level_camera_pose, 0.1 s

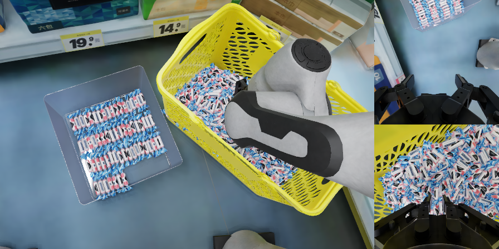R 268 718 230, 0 100 0, 44 1 -90, 24. L -345 514 142, -2 100 -1, 5 0 -100, 85. Camera 830, 16 96 25, 99 -16 0
R567679307500600500544501410024 L414629286498600499505500400085

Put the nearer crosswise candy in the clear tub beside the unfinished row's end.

R567684307500600500544500410024
